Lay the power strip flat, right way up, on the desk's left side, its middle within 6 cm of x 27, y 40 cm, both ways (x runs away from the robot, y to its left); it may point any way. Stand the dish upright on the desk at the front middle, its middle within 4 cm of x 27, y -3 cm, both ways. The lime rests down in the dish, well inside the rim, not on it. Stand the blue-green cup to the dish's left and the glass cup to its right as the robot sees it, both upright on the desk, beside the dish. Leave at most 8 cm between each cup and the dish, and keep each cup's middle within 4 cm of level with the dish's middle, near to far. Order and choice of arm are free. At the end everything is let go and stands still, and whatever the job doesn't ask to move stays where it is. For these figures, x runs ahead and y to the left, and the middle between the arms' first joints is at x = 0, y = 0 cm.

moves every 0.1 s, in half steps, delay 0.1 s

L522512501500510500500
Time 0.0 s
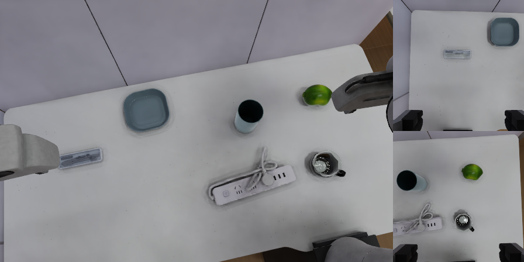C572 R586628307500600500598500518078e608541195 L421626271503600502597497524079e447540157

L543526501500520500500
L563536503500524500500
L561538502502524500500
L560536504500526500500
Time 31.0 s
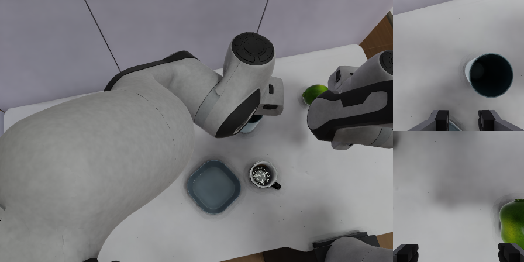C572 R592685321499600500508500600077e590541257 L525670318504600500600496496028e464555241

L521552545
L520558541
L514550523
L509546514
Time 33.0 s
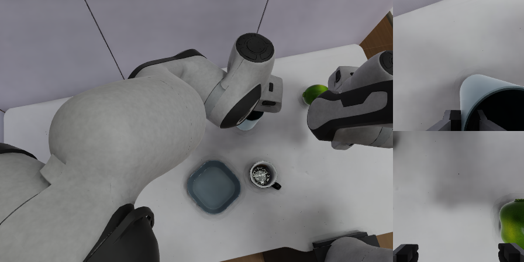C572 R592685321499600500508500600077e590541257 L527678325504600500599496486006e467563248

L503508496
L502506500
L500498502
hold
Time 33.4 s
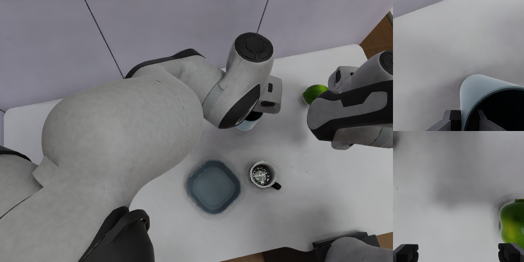C572 R592685321499600500508500600077e590541257 L527679325504600500599496486006e466562247

hold
hold
R503492525 L486492489498508500495
R507484553 L470484479500518500495
R510478569 L449480471500524498495
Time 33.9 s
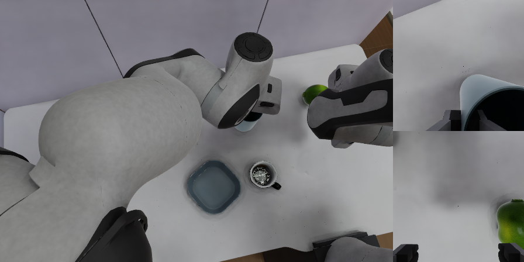C572 R592684324499600501508499600077e590541258 L526679324504600499598496481006e465561246

R511480566 L441484469500528498495
R510482561 L437494471500530498495
R510482561 L436496474500530498495
R509486545 L436496474500528498495
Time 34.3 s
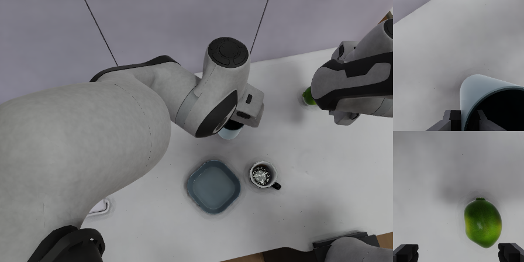C572 R594679339499600501508499600077e589543261 L512676318504600498591496459006e458553241

R505492526 L436498474500528500495
R501498506 L440498473500530500495
L441500469500530498495
L445500462500528498495
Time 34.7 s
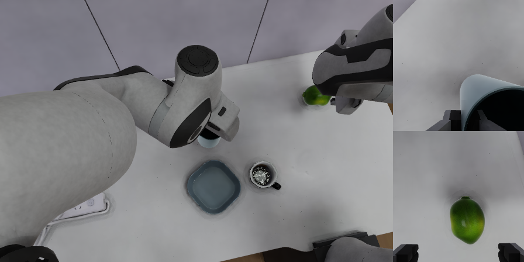C572 R595678343499600500508500600077e589544263 L499675312503600497580496440006e452549237

L445500458500528498495
L453498451500530498495
L458498448500528498495
L461498443500528498495
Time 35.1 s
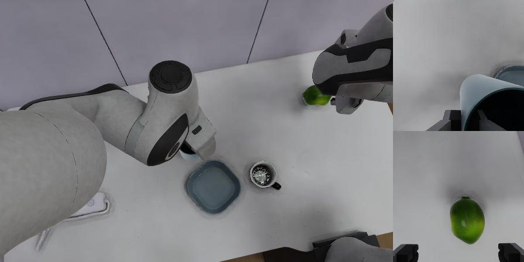C572 R595678343499600500508500600077e589544263 L489675303502600496566496425006e448544230

L465500440500530498495
L472500437500528498495
L474500437500528498495
L476506438502528498495
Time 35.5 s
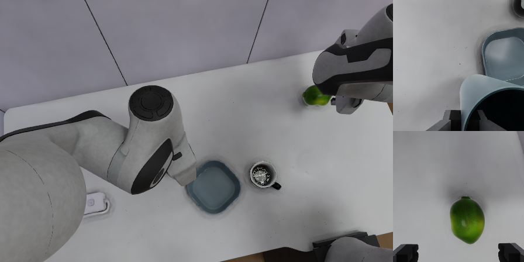C572 R595678343499600500508500600077e589544263 L483676290502600495548495412006e447540222

L476510440502528498495
L485510462500516498495
L491516474500514500495
L492522480500518500495
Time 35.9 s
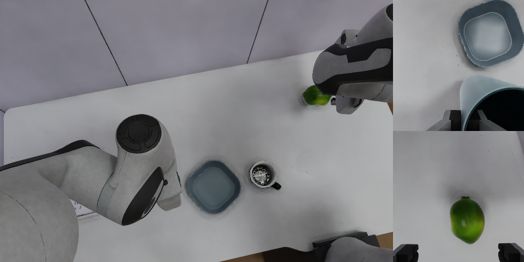C572 R595678343499600500508500600077e589544263 L479678282501600496534496406006e447538218

L489530473500516500495
L491518486500508498495
L496514497502506498495
L500518500500508498495
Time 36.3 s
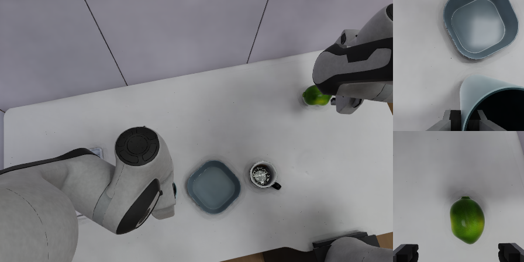C572 R595678343499600500508500600077e589544263 L478681278501600496526496403006e446539220

L499524496500508500495
L498518500
L501510504
L502512502
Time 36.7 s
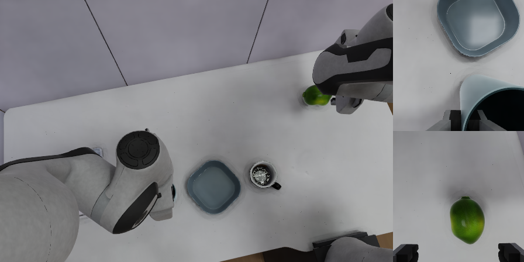C572 R595678343499600500508500600077e589544263 L477685277500600496522496403006e446540224

L500516500
L500514502
L501512504
L501506504500500498527
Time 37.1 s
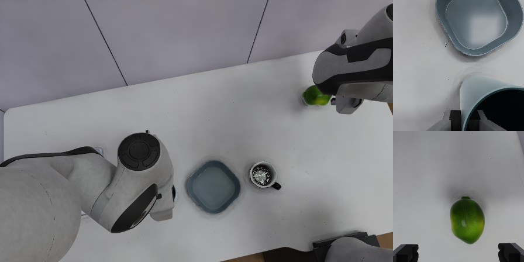C572 R595678343499600500508500600077e589544263 L477687277500600495522495403006e445541226

L502504502500500498527
L500500502500500498524
hold
hold
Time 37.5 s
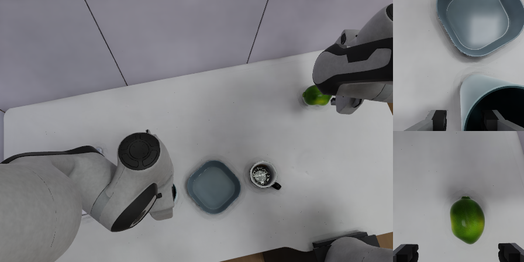C572 R595678343499600500508500600077e589544263 L477688277501600495522495403033e445542227

hold
hold
hold
R496524511 L500476502
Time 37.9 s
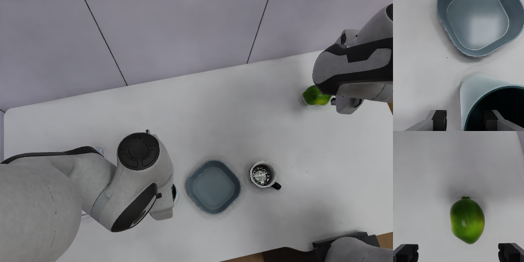C572 R595678343499600500508500600077e588545264 L477688277501600496522495403033e445541226

R491546523500496500500 L497452504
R490568527500494498500 L481438514502500502500
R493570523500494500500 L471446521
R498558512 L463466531502500500540
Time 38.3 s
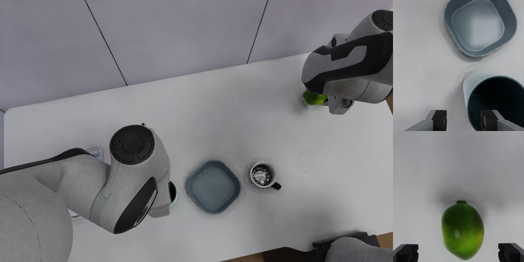C572 R593687346500600500505500600077e585550271 L475679279501600497522497403033e446538217

R500554508 L460476535500500500540
R499544504 L457484538502500502531
R497538504 L455490540502500502510
R499526504 L453496541
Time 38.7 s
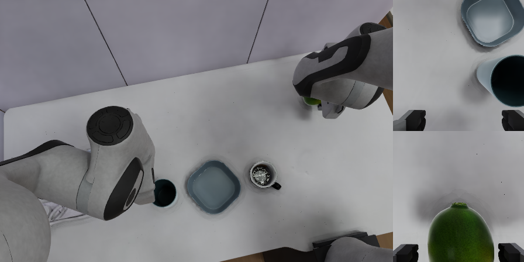C572 R593698346499600500504500600077e583556279 L466674288500600499522499403074e444537215

R501520504 L453500539
R499514504 L472500527
R497508504500500500460 L487500514502502500500
R497504504500500500460 L493500507
